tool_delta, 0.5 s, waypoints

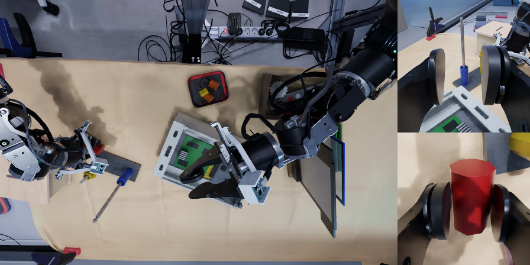R -310 515 -219, 2 96 -29, -50 -24 -83, 33. L -19 297 -200, -89 -13 -43, -44 0 90, 29. Camera 553, -2 95 -32, 100 2 0

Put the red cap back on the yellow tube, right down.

R508512452478563539467 L500508498489499498501
